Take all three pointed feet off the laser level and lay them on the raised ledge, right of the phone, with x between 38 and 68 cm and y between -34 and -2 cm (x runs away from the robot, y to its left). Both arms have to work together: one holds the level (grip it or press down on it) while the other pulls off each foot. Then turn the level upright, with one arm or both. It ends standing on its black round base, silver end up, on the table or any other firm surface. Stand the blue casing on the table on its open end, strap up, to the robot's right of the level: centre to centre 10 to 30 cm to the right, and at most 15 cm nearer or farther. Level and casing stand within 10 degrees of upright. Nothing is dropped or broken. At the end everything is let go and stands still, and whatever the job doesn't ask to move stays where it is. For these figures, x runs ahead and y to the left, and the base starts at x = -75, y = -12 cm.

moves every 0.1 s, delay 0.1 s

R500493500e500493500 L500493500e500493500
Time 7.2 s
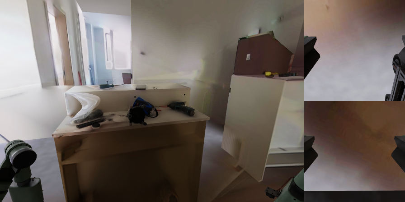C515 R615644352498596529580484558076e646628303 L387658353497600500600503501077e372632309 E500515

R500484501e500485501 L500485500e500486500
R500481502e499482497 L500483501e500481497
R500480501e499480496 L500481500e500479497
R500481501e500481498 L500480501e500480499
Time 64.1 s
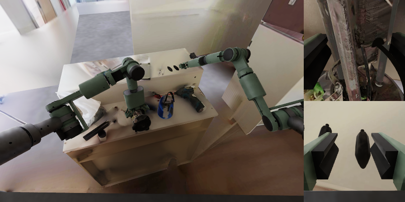C548 R551633448462562569588501548036e613611325 L482670370505600494589498545058e417601330 E500548

R510483484 L493478507524504508490e486505499
R513484483 L491479508525505508490
R517486482e511505493 L489482507524504507490
R519487482e511505492 L489483507524504507490
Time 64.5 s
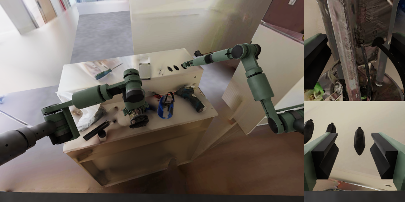C548 R555626442462562569588501548036e618612323 L479661373495595530592493538058e413605329 E500548

R517490484 L489485506525504508490
R515491486 L489487506525504508490
R510494490 L490490505524504508490
R507496494 L490491503524505508490
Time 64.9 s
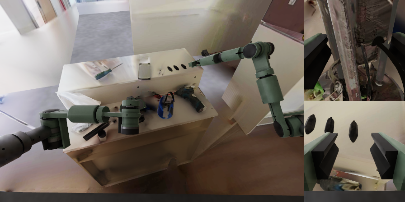C548 R562622435462562569588500548036e623614320 L474655376488577562595491529058e410608326 E500548

R503498497 L491493502524505507490
L492495501525504507490
L494497500525504508490
L496498498524504508490
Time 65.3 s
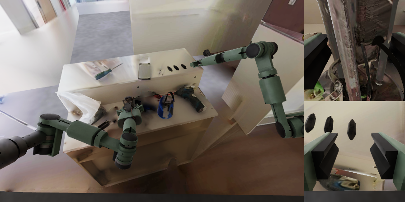C548 R563622434462562569588500548036e624614319 L471653377487549586598492519058e408613323 E500548

L498499497521504506490
L499500496519503506490
L499500497514502504490
L501500498508502502490
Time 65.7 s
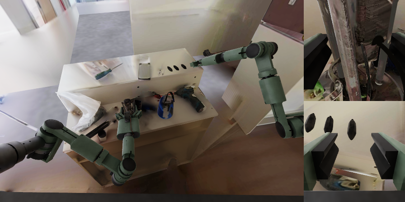C548 R563622434462562569588501548036e624614319 L469653376488520597599497513058e409617319 E500548

L501499499504501501490
Le500503496
hold
hold
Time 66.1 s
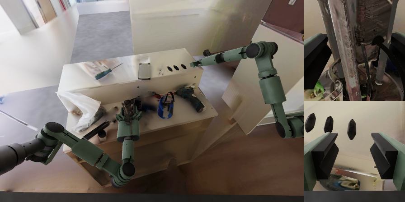C548 R563622434462562569588501548036e624614319 L470653376489515598599497511058e410618317 E500548

hold
hold
L500501499503500501490
L500504498507500501490
L500506497508500501490
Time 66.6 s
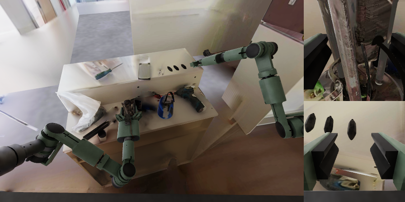C548 R563622434462562569588501548036e624614319 L470653376489511599599497512058e410619316 E500548

L500508497507500501490
L500507498504500501490
L501505499
L501502500500500500519
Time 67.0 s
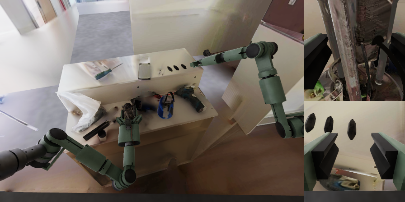C548 R563622434462562569588501548036e624614319 L470656375489503599599498511058e412622312 E500548

L500500500500500500519
L500500499500500500518
L500501499500500500508
hold
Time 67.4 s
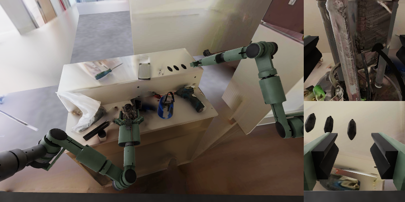C548 R563622434462562569588501548036e624614319 L470656375489503599599497511075e413622312 E500548

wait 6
L500499496
L501498491
L502497482
L504497474
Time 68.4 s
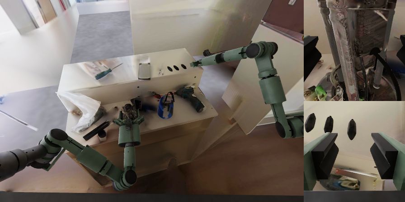C548 R563622434462562569588501548036e624614319 L470654373489502599599497511075e414622311 E500548

L505497466
L505496462
L504496465
L504496470
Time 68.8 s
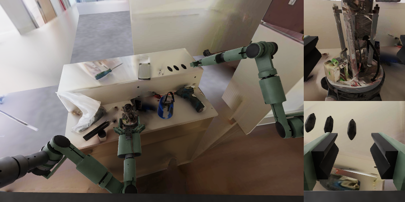C548 R563622434462562569588501548036e624614319 L472653357489502599599496511075e417626306 E500548

L503498479
L502499486
L501499494
hold
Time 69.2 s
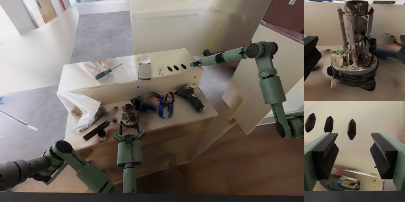C548 R563622434462562569588501548036e624614319 L473652351489502599599496511075e419627303 E500548

hold
hold
hold
hold
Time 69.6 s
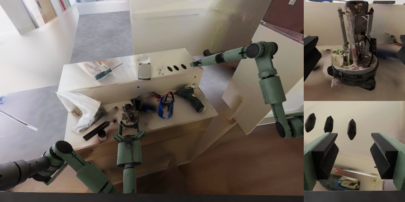C548 R563622434462562569588501548036e624614319 L473652351489502599599497511075e419627303 E500548

hold
hold
hold
hold
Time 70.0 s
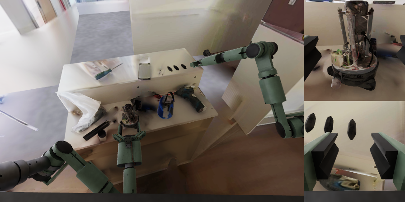C548 R563622434462562569588501548036e624614319 L473652351489502599599497511075e419627303 E500548

hold
hold
hold
hold
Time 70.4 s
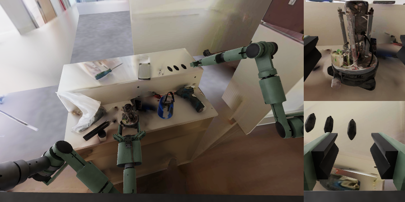C548 R563622434462562569588501548036e624614319 L473652351489502599599497511075e419627303 E500548

done
